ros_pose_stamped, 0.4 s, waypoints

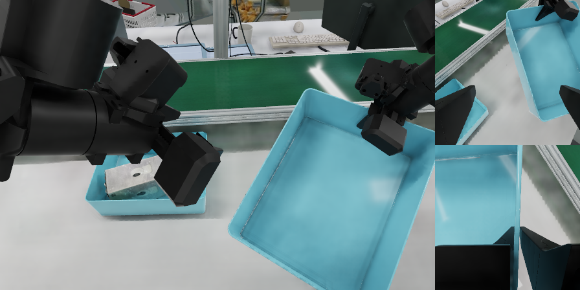R 357 -251 333, 31 28 -91, 84 -52 13, 3. L 225 61 460, 50 -60 -63, -78 -63 -2, 86. Camera -20 26 715, 66 1 -75, -2 -100 -3
right_pose: {position: {x: 0.3570, y: -0.2514, z: 0.3333}, orientation: {x: -0.848, y: -0.486, z: -0.208, w: 0.045}}
right_gripper: {position: 0.0027}
left_pose: {position: {x: 0.2254, y: 0.0611, z: 0.4600}, orientation: {x: 0.814, y: -0.392, z: 0.390, w: 0.179}}
left_gripper: {position: 0.0859}

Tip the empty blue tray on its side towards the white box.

right_pose: {position: {x: 0.3785, y: -0.2892, z: 0.3702}, orientation: {x: -0.813, y: -0.503, z: -0.280, w: -0.088}}
right_gripper: {position: 0.0000}
left_gripper: {position: 0.0860}
